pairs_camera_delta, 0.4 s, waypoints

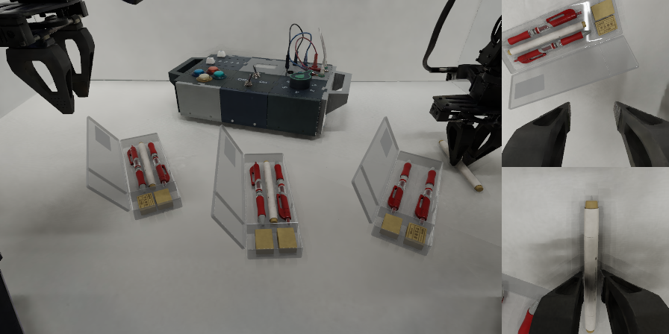R 366 -14 522, 0 80 59, 100 5 -8, 15. L -221 -94 364, 0 80 60, 4 60 -80, 39. Camera 312, 0 -81 -59

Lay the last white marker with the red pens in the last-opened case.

R: position x=-3 y=-10 z=-11 rotation rx=-0.3 ry=+0.1 rz=+0.1 grip=-15 | L: rotation rx=+0.1 ry=+0.0 rz=+0.1
